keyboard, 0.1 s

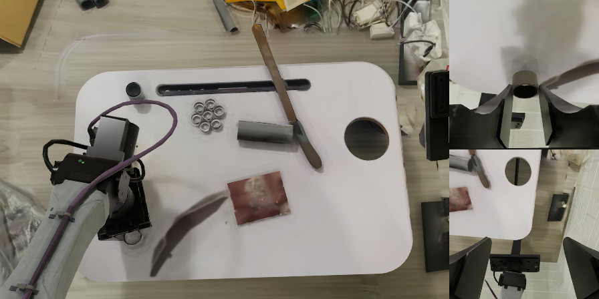R 296 629 191, -6 88 46, 99 0 13, 87. L -159 890 94, 0 100 -1, 97 1 25, 32. Camera 930, 0 97 26, 100 0 0

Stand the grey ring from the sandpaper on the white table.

L> f3 x12
